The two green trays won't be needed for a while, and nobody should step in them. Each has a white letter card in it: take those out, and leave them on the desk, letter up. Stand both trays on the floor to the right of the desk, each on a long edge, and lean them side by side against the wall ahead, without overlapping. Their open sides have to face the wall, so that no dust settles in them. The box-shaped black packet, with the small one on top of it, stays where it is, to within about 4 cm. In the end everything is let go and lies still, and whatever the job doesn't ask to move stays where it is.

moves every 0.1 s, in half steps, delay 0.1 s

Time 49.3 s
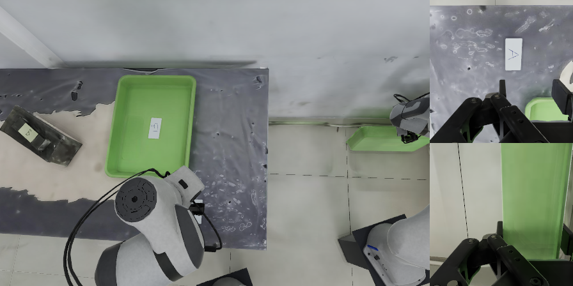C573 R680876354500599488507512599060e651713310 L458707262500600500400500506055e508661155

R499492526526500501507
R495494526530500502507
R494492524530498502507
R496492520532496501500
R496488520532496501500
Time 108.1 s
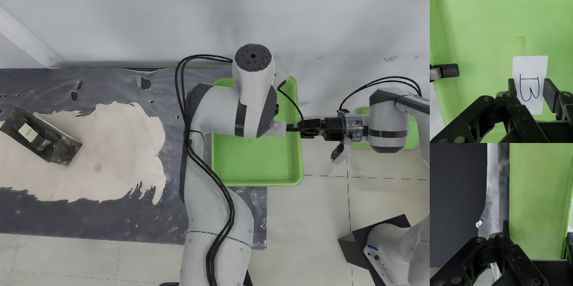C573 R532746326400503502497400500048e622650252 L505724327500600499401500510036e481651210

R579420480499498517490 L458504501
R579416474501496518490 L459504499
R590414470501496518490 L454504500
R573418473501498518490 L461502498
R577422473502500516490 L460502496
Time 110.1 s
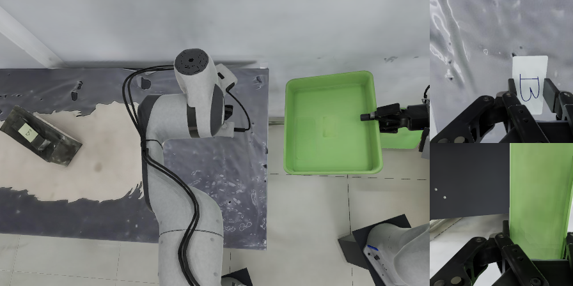C573 R590744329406534506468408524048e646652228 L474728329499600499401500510036e477651210

R518534519470512465490 L433516499
R509542519470512465490 L439524499
R504550521468512464490 L443530501
R498556523468514464490 L448536503
R494560524469514462490 L450542504
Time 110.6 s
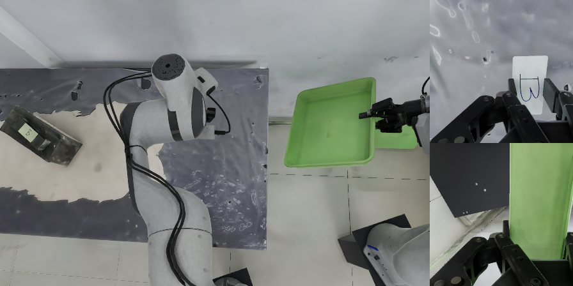C573 R593755333418557504451426545048e641650231 L462731329500600499400500510036e475651211

R488562523469514462490 L453548503
R483564523469514462490 L455554504
R479568523469514460490 L459560504
R474570524469516460490 L462564503
R472574525470516458490 L469564502
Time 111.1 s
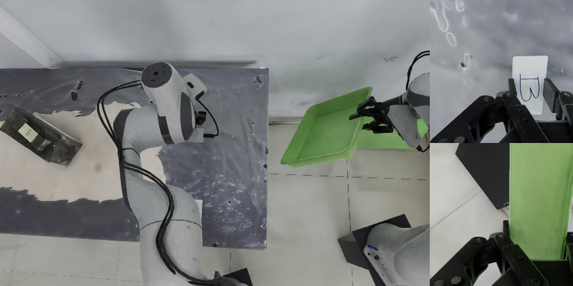C573 R592770336436576496440452564048e632649242 L455739330501600500400501509036e472652213

R471576526472516459490 L473560501
R473580527474518460490 L480550500
R474582530474520460490 L485542500
R481556524482514470490 L487528499
R481556524484514471490 L489516500
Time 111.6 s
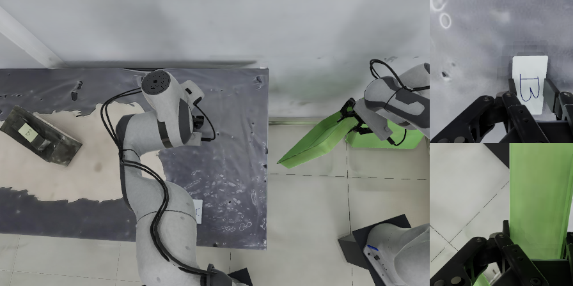C573 R587787338457589486439482577048e621651256 L453749330501600500400501509036e470653215

R482558525484516471490 L489508500
R484544521488514477490 L489504500
R481554522490514474490 L489504500501504503520
R481562522489516471490 L489504500501504503520
R482556521490514474490 L490504498501502503520
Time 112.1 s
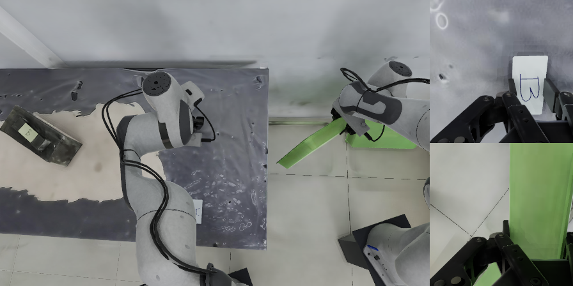C573 R586799341473594480444502583048e610656267 L452750330501600500401501510039e469653215

R480566522492516474490 L494502499501502503513
R479572523494516473490
R480574522494516473490
R478580521496516474490 L501486498
R477582523498516475490 L501474498
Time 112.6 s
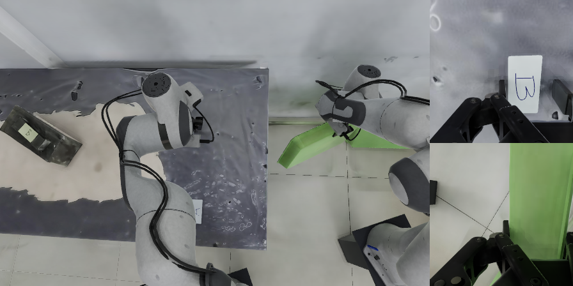C573 R583816342491597476456518588048e597666278 L451750330500600500401500511056e469653215

R476584524500518476490 L501462498
R480562522501514483490 L501462498
R481562524504514486490 L502444496
R482564527507514488490 L502430495
R478570530507516488490 L505414493
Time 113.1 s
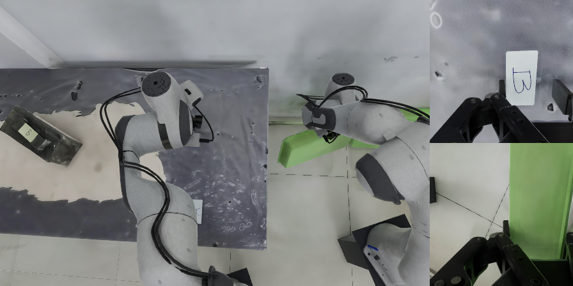C573 R582831344502597476466523591048e587677285 L451746331498600502401498512056e470653214

R479554523507514494490 L506426492495498496500
R477558527508516497490 L508422492496498494500
R477564532511520500490 L510422491494498493500
R478570536513524501490 L510416491494498493500
R477554532512520503490 L510430493494500493500
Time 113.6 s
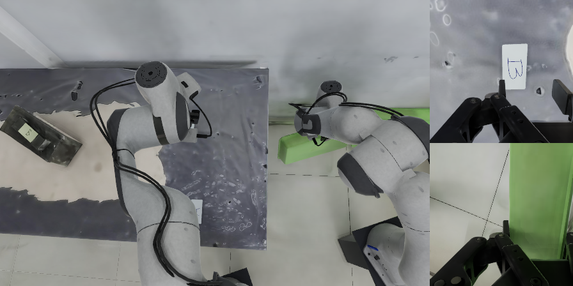C573 R581845347508598480476521595048e580688290 L450734331497600502401496511056e472652212

R480560535511522505490 L511426494497500492500
R480562539512524507490 L512424492497500492500
R481562544513528510490 L512420492495500491500
R482552540513524510490 L510428491495498491500
R485544539510524511490 L512434492495498491500
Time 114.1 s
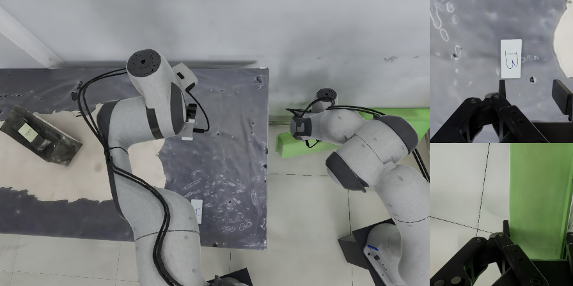C573 R580861352507599487489514598048e576700295 L450721331496600502401496511056e473652211

R481534538509522510490 L512442492495500491500
R479524537509522510490 L512448492495500491500
R478516534509520510490 L513454495495500491500
R480510531506518511490 L513462495497500492500
R481504529506516511490 L513466495495500491500
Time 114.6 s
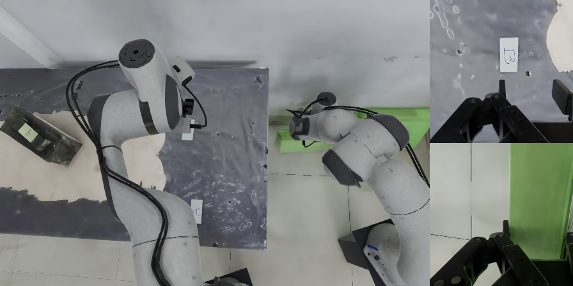C573 R580869355506599490498510599048e576708298 L449714330496600502401496511056e473652211

R482500527506514511490 L513470495495500491500
R482498527506514511490 L513472495495500491500
R482498525507514510490 L514472498495500491500
R481496524505512509490 L514476498495500491500
R481490522505510509490 L514482498495500491500
